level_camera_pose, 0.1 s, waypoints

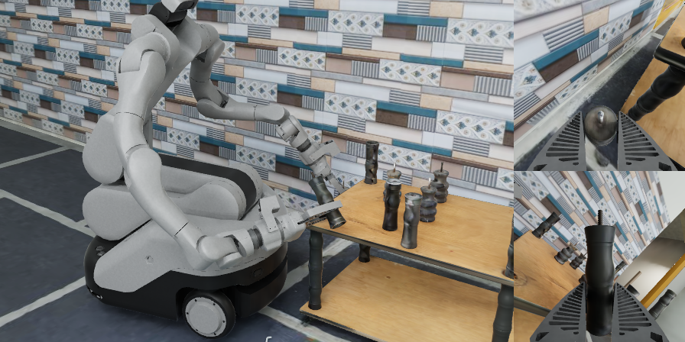R 217 672 1527, 90 -17 41, 18 -71 -68, 47. L 334 851 2080, 64 77 -1, 3 -4 -100, 58. Base. Camera 1118, 0 34 94, 100 0 0
R554668632590483541518429432047 L584713770564577499503496400058 B500500500

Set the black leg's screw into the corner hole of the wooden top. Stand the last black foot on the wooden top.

R552667633590483541512420441003 L581705766564577495498495400018 B499500500
